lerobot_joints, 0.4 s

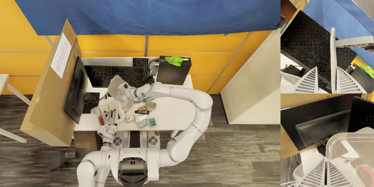R joints 34 -44 -115 -122 114 -26 -4, 472 145 362, 25 73 -64, 91 -41 -11, 1. L joints 153 3 8 -148 -32 -7 -7, 379 151 292, 99 -14 -1, -10 -79 61, 41. Camera -130 -25 1473, 49 -2 -87, -3 -100 1
{"right_j1.pos": 34.2, "right_j2.pos": -44.0, "right_j3.pos": -115.1, "right_j4.pos": -121.8, "right_j5.pos": 114.2, "right_j6.pos": -25.5, "right_j7.pos": -3.6, "right_grip.pos": 1, "left_j1.pos": 153.2, "left_j2.pos": 3.1, "left_j3.pos": 7.7, "left_j4.pos": -148.4, "left_j5.pos": -31.5, "left_j6.pos": -7.1, "left_j7.pos": -6.5, "left_grip.pos": 34}

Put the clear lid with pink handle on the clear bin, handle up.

{"right_j1.pos": 32.2, "right_j2.pos": -40.9, "right_j3.pos": -112.7, "right_j4.pos": -119.6, "right_j5.pos": 118.3, "right_j6.pos": -24.7, "right_j7.pos": -6.2, "right_grip.pos": 0, "left_j1.pos": 153.4, "left_j2.pos": 3.7, "left_j3.pos": 7.6, "left_j4.pos": -148.9, "left_j5.pos": -30.5, "left_j6.pos": -6.9, "left_j7.pos": -5.7, "left_grip.pos": 35}
